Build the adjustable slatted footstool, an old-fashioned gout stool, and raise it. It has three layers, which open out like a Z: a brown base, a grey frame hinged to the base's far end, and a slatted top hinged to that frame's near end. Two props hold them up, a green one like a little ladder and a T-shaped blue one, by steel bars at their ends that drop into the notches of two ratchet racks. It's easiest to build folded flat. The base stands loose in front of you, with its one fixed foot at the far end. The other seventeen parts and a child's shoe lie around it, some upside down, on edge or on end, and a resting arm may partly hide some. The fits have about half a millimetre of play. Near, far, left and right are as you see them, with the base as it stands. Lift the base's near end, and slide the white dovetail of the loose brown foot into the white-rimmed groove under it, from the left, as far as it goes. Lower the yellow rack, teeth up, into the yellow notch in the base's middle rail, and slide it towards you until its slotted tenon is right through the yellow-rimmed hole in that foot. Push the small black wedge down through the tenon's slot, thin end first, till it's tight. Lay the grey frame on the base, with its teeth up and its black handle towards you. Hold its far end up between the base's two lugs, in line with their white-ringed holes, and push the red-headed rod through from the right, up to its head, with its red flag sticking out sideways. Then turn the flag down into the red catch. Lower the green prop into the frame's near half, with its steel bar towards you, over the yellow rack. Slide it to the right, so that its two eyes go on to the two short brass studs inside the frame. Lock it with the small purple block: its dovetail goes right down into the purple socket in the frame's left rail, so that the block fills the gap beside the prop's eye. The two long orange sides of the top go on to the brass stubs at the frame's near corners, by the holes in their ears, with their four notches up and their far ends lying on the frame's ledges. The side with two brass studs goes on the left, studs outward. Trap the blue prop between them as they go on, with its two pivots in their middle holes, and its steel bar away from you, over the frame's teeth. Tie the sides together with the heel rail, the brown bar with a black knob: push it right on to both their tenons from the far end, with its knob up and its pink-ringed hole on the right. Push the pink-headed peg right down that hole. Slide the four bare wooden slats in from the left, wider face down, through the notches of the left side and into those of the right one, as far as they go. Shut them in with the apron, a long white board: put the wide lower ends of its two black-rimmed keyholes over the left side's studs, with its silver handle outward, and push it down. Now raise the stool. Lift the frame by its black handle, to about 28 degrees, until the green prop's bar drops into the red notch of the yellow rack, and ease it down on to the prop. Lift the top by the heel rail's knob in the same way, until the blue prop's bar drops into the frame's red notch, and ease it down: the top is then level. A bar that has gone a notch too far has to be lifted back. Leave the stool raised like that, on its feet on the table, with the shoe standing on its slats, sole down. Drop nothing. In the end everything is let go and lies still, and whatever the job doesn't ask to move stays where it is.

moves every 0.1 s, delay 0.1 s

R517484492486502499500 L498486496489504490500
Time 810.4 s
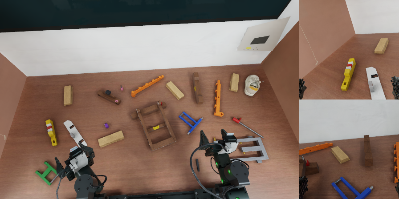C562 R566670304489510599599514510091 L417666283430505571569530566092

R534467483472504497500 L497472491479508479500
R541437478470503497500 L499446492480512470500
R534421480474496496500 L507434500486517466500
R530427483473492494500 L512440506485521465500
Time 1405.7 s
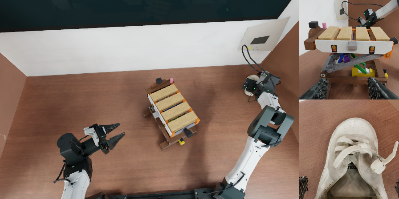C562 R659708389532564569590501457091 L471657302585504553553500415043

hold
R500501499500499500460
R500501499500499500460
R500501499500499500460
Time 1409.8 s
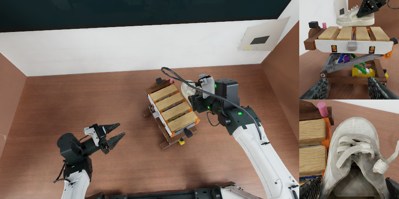C562 R546651336477568569594498534063 L471657302585504553553500415043

R438462471506489505490
R448469475507491505490
R476485487507498504490
R493497494506502504490
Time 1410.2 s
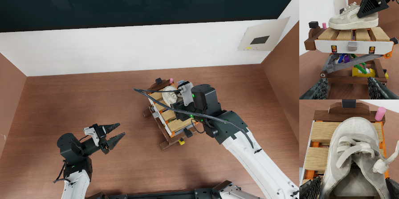C562 R525648327464567565587500549063 L471657302585504553553500415043

R504500497505504503490
R504497495503503502490
R503487496504502502490
R502484496504502502490
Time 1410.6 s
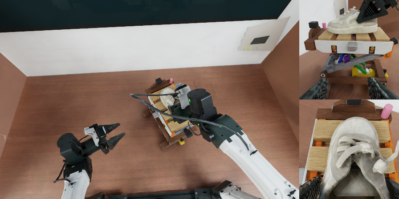C562 R526652327465566566589500547063 L471657302585504553553500415043

R502484497504501502490
R502484497504501503490
R502486497504501502490
R501491498502501502490
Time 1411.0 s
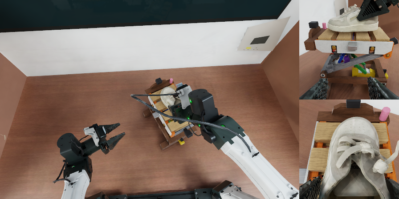C562 R526649326464564568589501546063 L471657302585504553553500415043

R500496500
hold
hold
R499503501
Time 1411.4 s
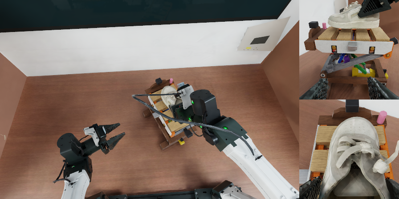C562 R527648326464563569589501545063 L471657302585504553553500415043

R499506501
R499509501
R500513499
R500515499
R500514499
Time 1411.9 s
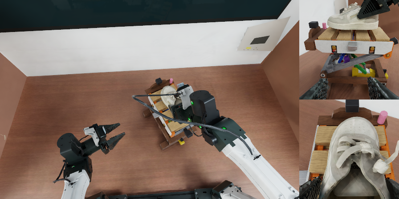C562 R526650327464563569589501545063 L471657302585504553553500415043

R500511499
R500508498
R500505499
R500504499
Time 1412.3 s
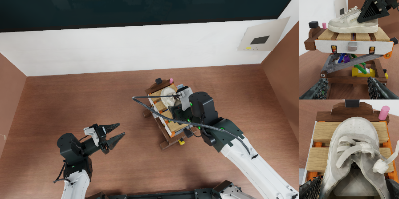C562 R526652327464563569589501545063 L471657302585504553553500415043

R500504499
R500504499
R500503499
R500502499
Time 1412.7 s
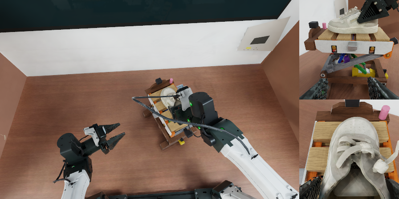C562 R526652327464563569589501545063 L471657302585504553553500415043

R500502499
R500502499
R500502499
R500502499
R500502499
R500502499
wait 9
R499500500500500500529
R499499501500500500529
R499499501501500500523
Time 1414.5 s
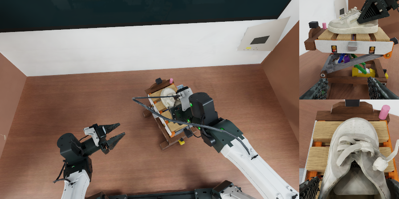C562 R526653326464563569589501545090 L471657302585504553553500415043

R499497501
R500497501
R500495502
R500494502
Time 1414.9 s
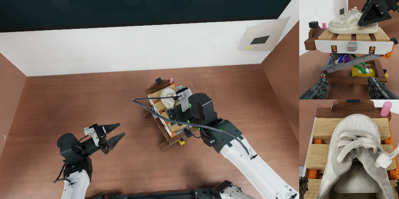C562 R526653326464564568589501545091 L471657302585504553553500415043

R500494502
R500495502
R500495502
R500496502
R500496501
R500496501
R500497501
R500497501
R500497501
R500497501
R500497501
R500497501
R500497501
R500497501
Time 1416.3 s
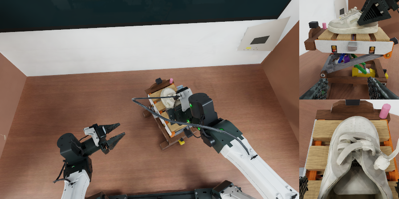C562 R526653326464563569589501545091 L471657302585504553553500415043

R500498501
hold
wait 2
R503489494
R506478489
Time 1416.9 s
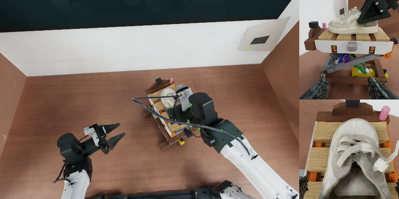C562 R526652326464563569589501545091 L471657302585504553553500415043

R508468484
R508464484
R509464487
R510464491500499500500
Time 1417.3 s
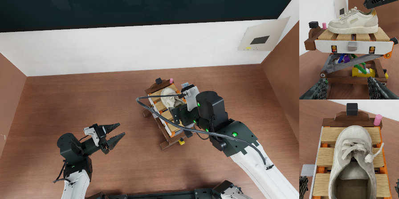C562 R529639321464562570589501545091 L471657302585504553553500415043

R519462509501494501500
R527462524502489501500
R527484532501485501500
R518510530499480500500
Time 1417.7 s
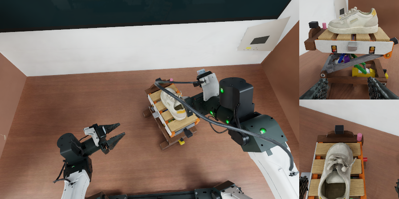C562 R541623328463557574589500545091 L471657302585504553553500415043

R515524527498478500500
R505518518499481501500
R504521516500483502500
R506524517501484503500
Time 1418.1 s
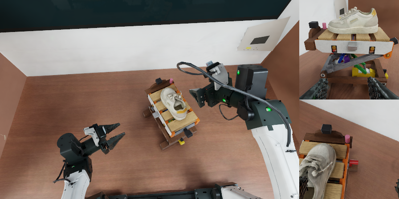C562 R547627335454557568583499556091 L471657302585504553553500415043

R514535521500485503500
R509539515496487503500
R507547512495487503500
R507547512496487503500
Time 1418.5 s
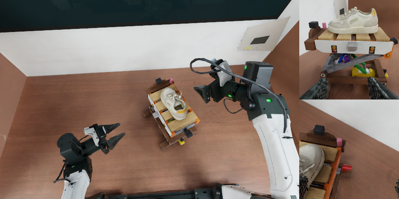C562 R552632342448554566577497563091 L471657302585504553553500415043

R512553514496488504500
R508548510495490504500
R507549508495490504500
R507549508496490504500
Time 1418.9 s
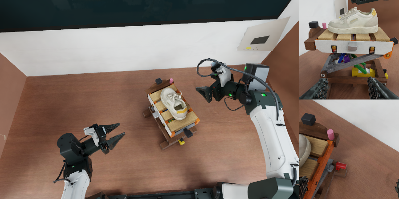C562 R557642348443553563573496569091 L471657302585504553553500415043

R510556510495490504500
R507551505494491504500
R506551503495491504500
R507550504497491505500
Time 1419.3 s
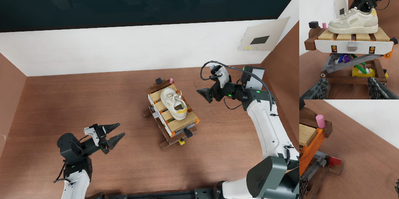C562 R560652353440553560569495573091 L471657302585504553553500415043

R509557505496492505500
R506552501494493505500
R504552499494493505500
R505551500496493505500
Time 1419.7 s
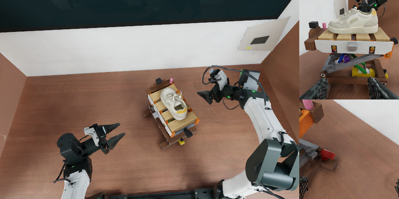C562 R564663357437552558565495576091 L471657302585504553553500415043

R507558500495493506500
R505554496494494506500
R502548494494494506500
R500541493496495505500
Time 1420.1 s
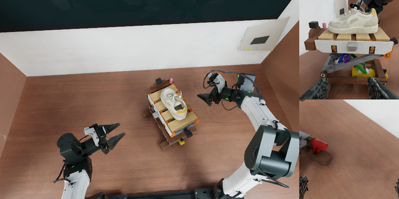C562 R566675360435552555562495578091 L471657302585504553553500415043

R500539493496496505500
R500538491494496506500
R500536490493496506500
R500533491494497506500
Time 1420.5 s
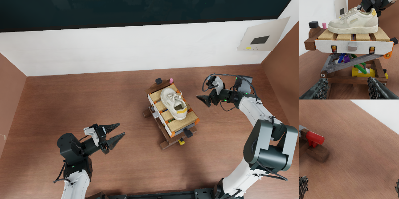C562 R567681361433551554560494580091 L471657302585504553553500415043

R500529491495497506500
R500527491495497506500
R499529490495497506500
R499528491495497506500
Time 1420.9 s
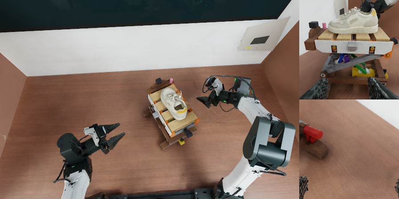C562 R568684362433551554560494580091 L471657302585504553553500415043

R499526489494498506500
R499523489494498506500
R498521489495498505500
R498520489495498505500
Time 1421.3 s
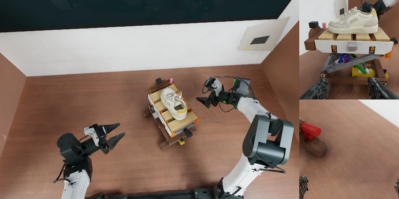C562 R568685362433551554559494580091 L471657302585504553553500415043

R498521488494498506500
R498521488494498506500
R498518489495499505500
R498510493497499503500
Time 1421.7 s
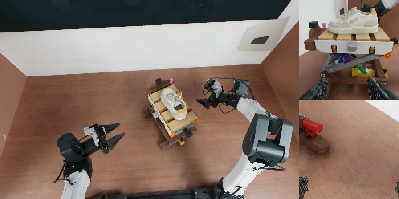C562 R568690360430551551559499581091 L471657302585504553553500415043

R498502497
hold
hold
hold
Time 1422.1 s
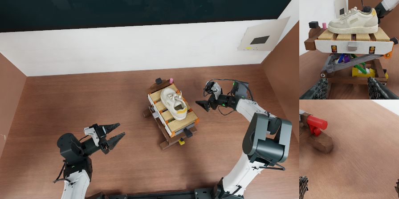C562 R567690359429550550558500581091 L471657302585504553553500415043

hold
hold
hold
hold
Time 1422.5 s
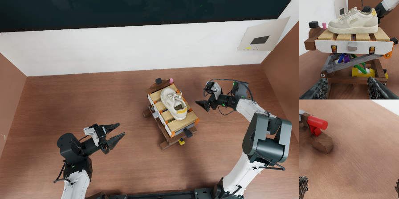C562 R567690359429550550558500581091 L471657302585504553553500415043

hold
hold
hold
hold
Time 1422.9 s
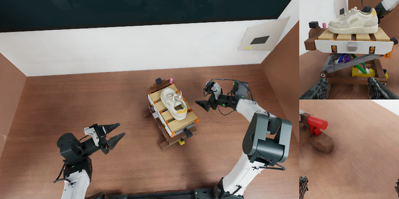C562 R567690359429550550558500581091 L471657302585504553553500415043

hold
hold
hold
hold
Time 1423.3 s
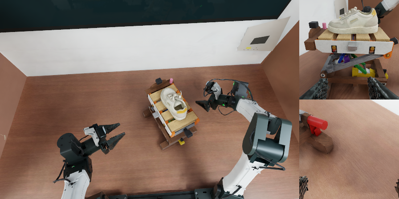C562 R567690359429550550558500581091 L471657302585504553553500415043

done
